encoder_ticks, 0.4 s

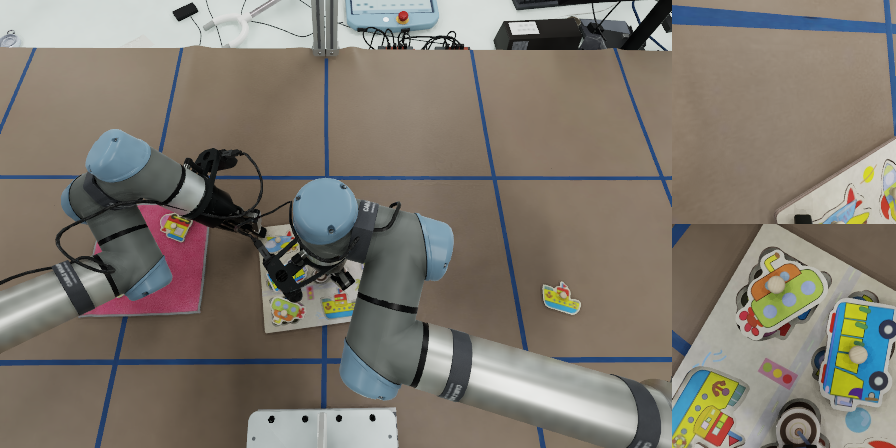R joints 22 -44 83 -87 105 -53, 380 -11 29, 0 -1 -100, 80 60 0, 12. L joints -37 -123 -68 -153 -130 -72, 461 132 19, -9 -52 -85, -14 -84 53, 0. Camera 228 -19 692, 35 -1 -94, -1 -100 1
2303,1552,2988,1063,3243,1441,12,1627,649,1277,308,567,1227,0

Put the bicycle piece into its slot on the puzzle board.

2300,1556,2981,1066,3241,1444,0,1627,649,1277,308,567,1227,0
